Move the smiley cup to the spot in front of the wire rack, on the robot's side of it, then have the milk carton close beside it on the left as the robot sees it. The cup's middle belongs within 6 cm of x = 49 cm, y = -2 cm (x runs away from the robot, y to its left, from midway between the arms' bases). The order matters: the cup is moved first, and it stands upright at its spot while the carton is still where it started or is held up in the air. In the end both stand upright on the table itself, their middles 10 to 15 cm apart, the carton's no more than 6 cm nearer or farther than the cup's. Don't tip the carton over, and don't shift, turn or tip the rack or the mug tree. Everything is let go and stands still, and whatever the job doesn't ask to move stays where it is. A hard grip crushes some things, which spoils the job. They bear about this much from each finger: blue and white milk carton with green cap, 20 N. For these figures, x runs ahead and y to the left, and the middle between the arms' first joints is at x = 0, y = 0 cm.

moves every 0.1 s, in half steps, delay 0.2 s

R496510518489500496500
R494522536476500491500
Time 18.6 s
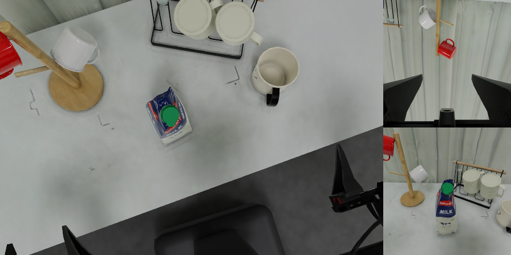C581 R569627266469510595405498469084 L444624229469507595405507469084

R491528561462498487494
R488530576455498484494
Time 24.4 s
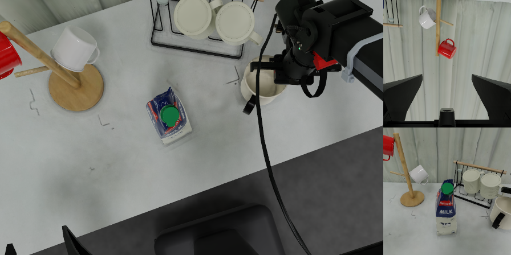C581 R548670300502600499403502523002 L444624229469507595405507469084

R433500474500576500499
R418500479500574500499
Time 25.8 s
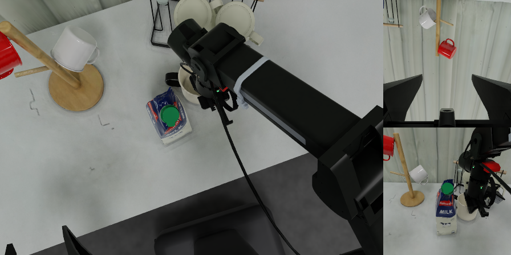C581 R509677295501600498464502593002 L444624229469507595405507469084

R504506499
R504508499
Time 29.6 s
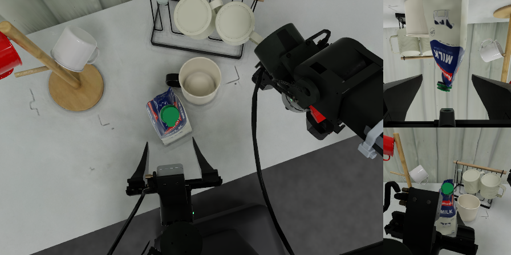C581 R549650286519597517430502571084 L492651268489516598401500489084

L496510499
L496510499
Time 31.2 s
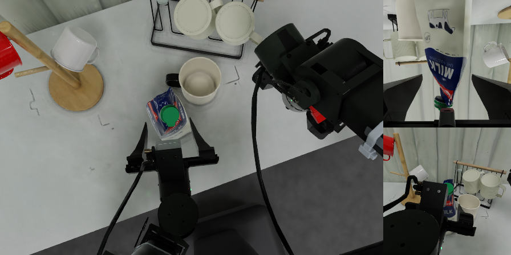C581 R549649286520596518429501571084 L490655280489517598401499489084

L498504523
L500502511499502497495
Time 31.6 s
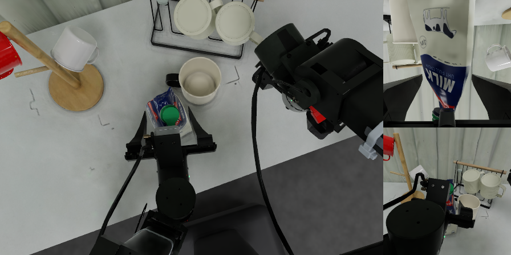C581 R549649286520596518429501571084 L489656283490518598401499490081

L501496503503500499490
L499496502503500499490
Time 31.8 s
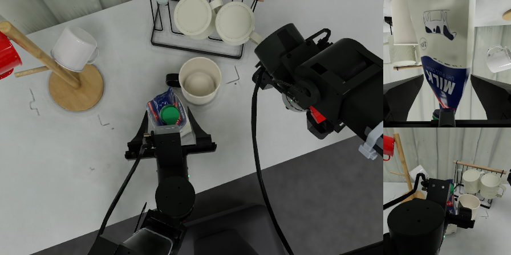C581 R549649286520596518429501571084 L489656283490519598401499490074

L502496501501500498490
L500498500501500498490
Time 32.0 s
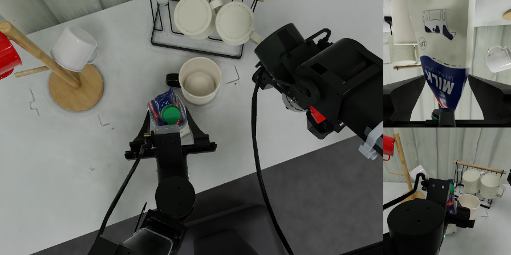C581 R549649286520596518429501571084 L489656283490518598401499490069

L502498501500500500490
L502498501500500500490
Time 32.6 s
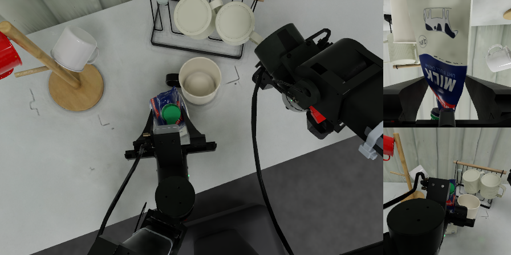C581 R549649286520596518429501571084 L489656284490518598401500490058

L500500500500500500495
L497488503500500500495
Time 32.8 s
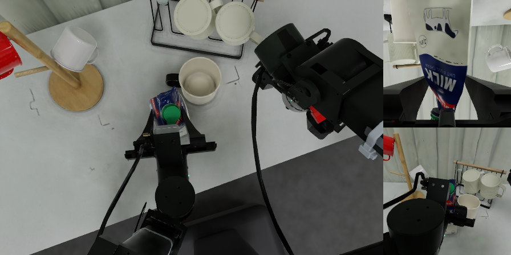C581 R549649286520596518429501571084 L489656284490518598401500490058

L492476506500500500505
L488472509
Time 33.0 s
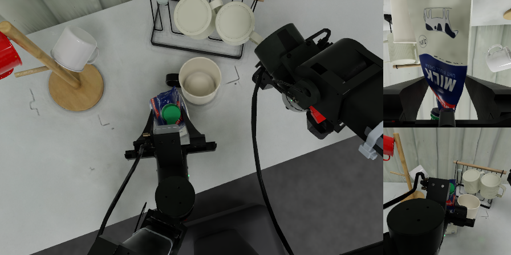C581 R549649286520596518429501571084 L489656284490518598401500490058

L487476508
L492488504
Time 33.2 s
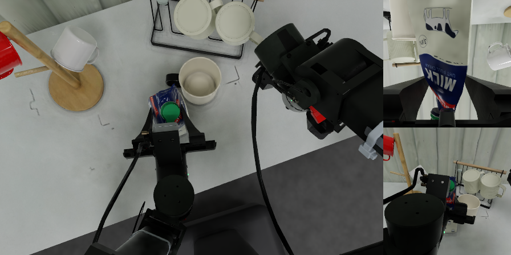C581 R549649286520596518429501571084 L488652285490518598401500489058

L497494501
hold
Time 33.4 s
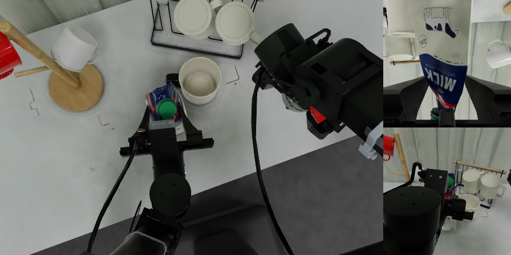C581 R549649286520596518429501571084 L487651285490518598401500489058

hold
hold
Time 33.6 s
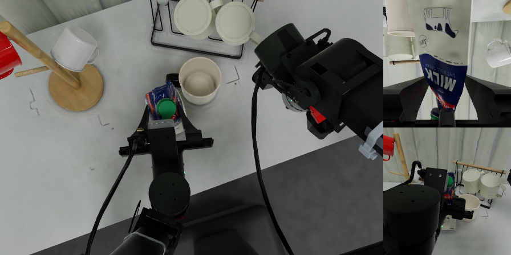C581 R549649286520596518429501571084 L488651285490519598401500489058

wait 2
L480498514
L461498526
L444498537
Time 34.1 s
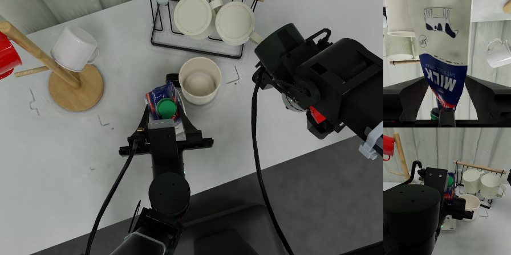C581 R549649286520596518429501571084 L487651285490518598400500490058

L442502539499500502500
L460514528
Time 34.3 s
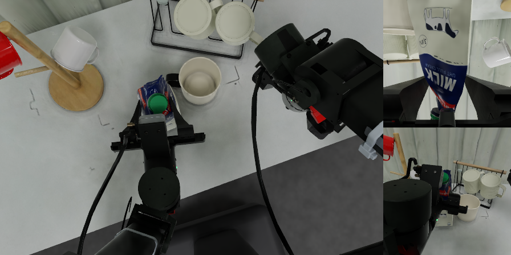C581 R549649286520596518429501571084 L479650290489517598401500489058

L476524519
L495530509
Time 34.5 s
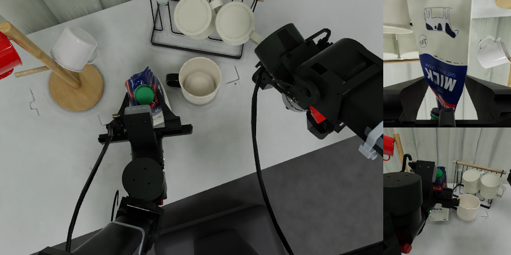C581 R549649286520596518429501571084 L475651292488517598401500488058

L498526506
L499514504
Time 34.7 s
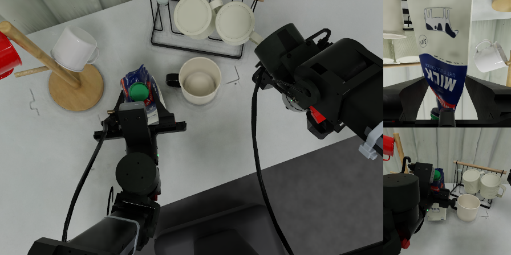C581 R549649286520596518429501571084 L475654293489519598401499489058

L499502504
L499502502
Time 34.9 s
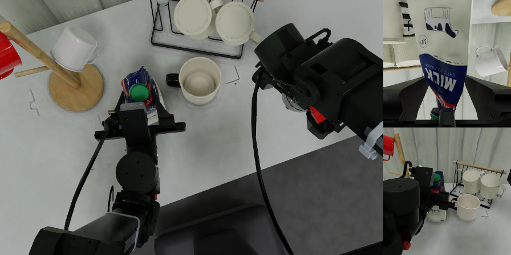C581 R549649286520596518429501571084 L475656293489518598401499489058

hold
hold
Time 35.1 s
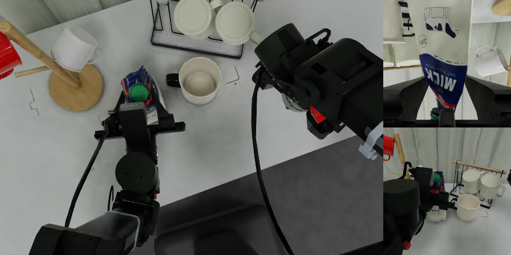C581 R549649286520596518429501571084 L475656293489518598401499489058

L502502501502500501527
L502502501502500501527
L500502500500500500517
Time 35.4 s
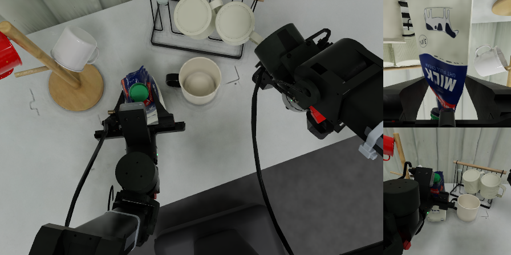C581 R549649286520596518429501571084 L475656293489518598401499489066

hold
hold
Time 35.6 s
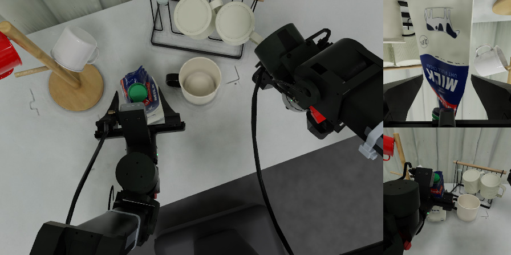C581 R549649286520596518429501571084 L475656293489517598401499489083

hold
hold
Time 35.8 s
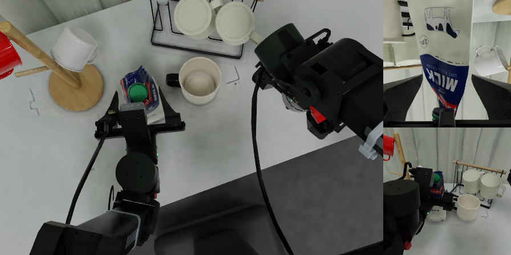C581 R549649286520596518429501571084 L475656293489517598401499489083

L504496478
L507488458
L508476429
L510468412
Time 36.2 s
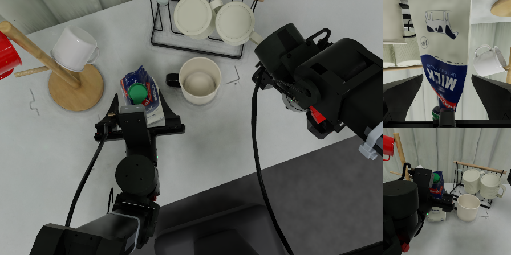C581 R549649286520596518429501571084 L476655288490519598400499490083

L477462415504494499500
L446456425504492499500
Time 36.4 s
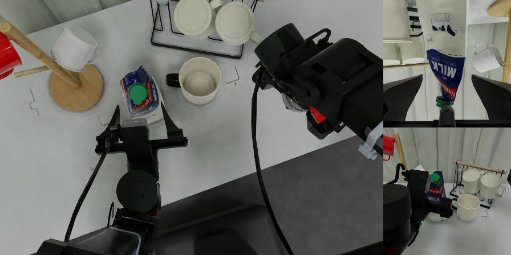C581 R549649286520596518429501571084 L476652279490519598400498490083

L413454441503488499500
L404458453503490499500
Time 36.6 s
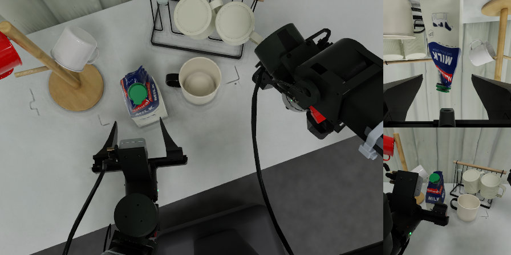C581 R549649286520596518429501571084 L472649274487518598401499487083

L412470462500492500500
L423476466498496499500
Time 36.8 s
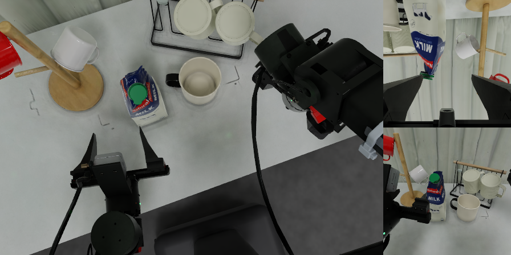C581 R549649286520596518429501571084 L462644269483516597401500483083

L446484474
L462490480497500501500
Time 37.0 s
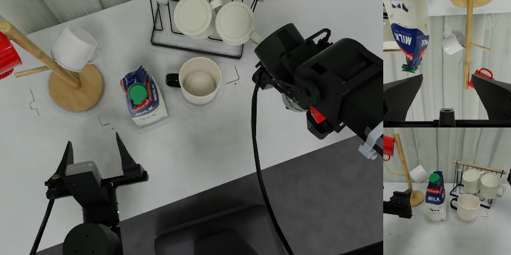C581 R549649286520596518429501571084 L452641266480516597402500480083

L487500489
L496500494
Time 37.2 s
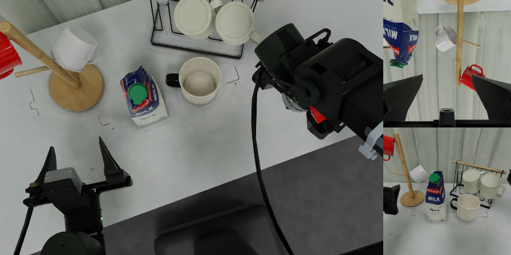C581 R549649286520596518429501571084 L449640264480516597402500480083

hold
hold
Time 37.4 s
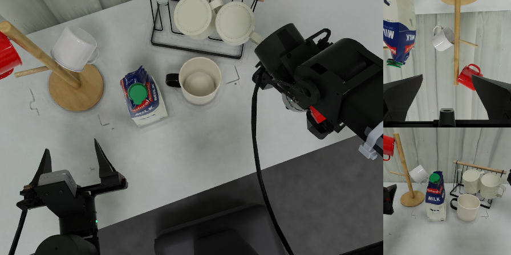C581 R549649286520596518429501571084 L449640264480516597402500480083

hold
hold
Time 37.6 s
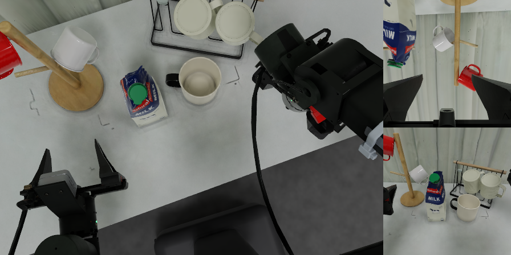C581 R549649286520596518429501571084 L449640264480517597402500480083

hold
hold
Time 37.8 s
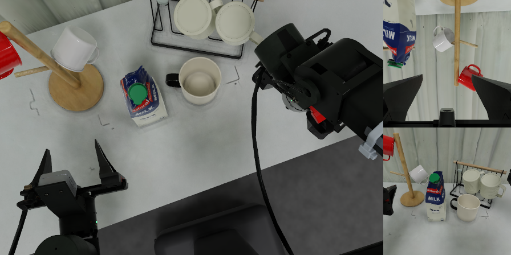C581 R549649286520596518429501571084 L449640264480517597402500480083

hold
hold
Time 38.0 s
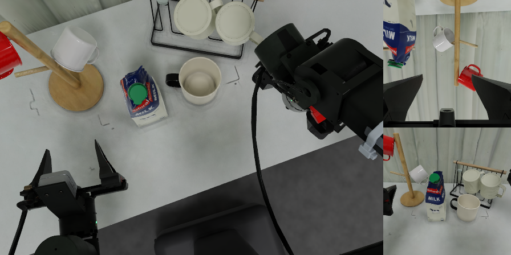C581 R549649286520596518429501571084 L449640264480517597402500480083

hold
hold
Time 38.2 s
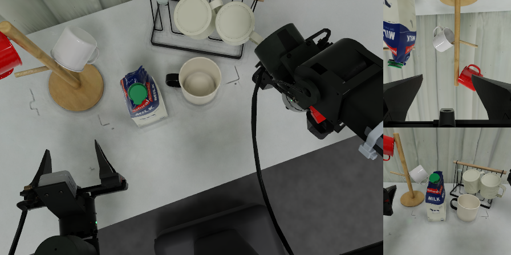C581 R549649286520596518429501571084 L449640264480517597402500480083

hold
hold
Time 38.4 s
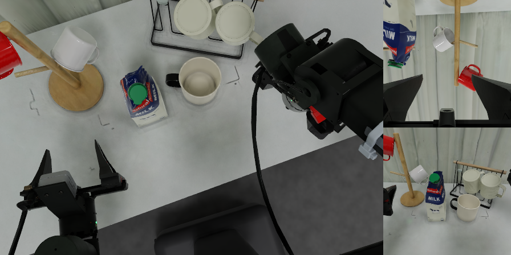C581 R549649286520596518429501571084 L449640264480517597402500480083

hold
hold
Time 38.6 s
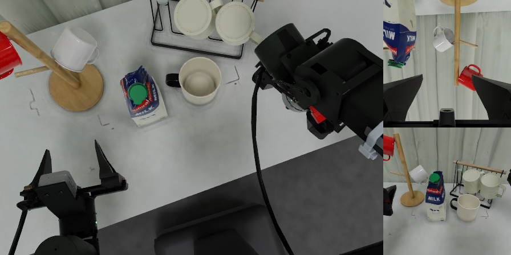C581 R549649286520596518429501571084 L449640264480517597402500480083

hold
hold
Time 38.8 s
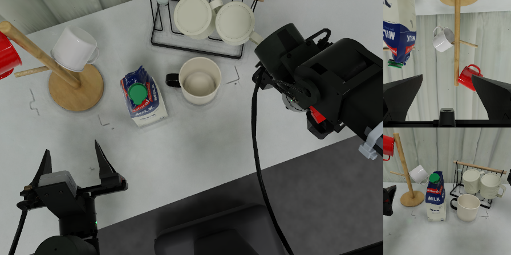C581 R549649286520596518429501571084 L449640264480517597402500480083

done
